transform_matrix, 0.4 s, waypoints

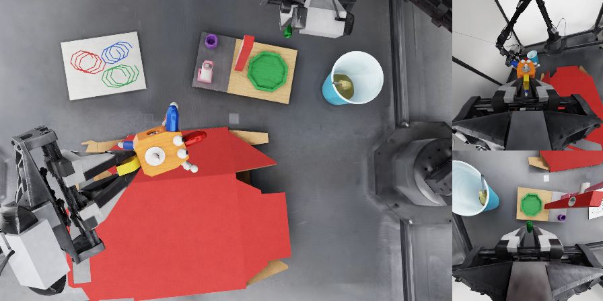R 264 -177 113, -31 13 -94, 7 99 11, 13. L 17 71 344, 43 -81 -39, -87 -27 -41, 12. Camera 1 -9 867, 6 -7 -100, -2 -100 7
right matrix: -0.947 0.073 -0.312 0.264 0.034 0.991 0.127 -0.177 0.319 0.110 -0.941 0.113; gripper: 0.013
left matrix: -0.229 -0.873 0.432 0.017 -0.520 -0.265 -0.812 0.071 0.823 -0.410 -0.393 0.344; gripper: 0.012

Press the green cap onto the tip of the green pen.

right matrix: -0.757 0.456 -0.468 0.137 0.294 0.877 0.380 -0.132 0.584 0.150 -0.798 0.207; gripper: 0.000
left matrix: -0.391 -0.604 0.694 -0.022 -0.498 -0.496 -0.712 0.008 0.774 -0.624 -0.107 0.305; gripper: 0.000
